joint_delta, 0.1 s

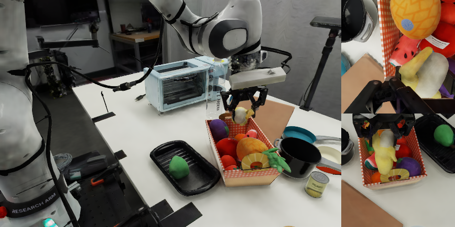R joints -3 14 -7 -120 -2 141 -63, 602 -104 162, 11 -7 -99, -82 55 -13, 60. Camera 95 -462 512, 46 74 -50, 83 -55 -4

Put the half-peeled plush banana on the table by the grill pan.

R514429510494478436532460
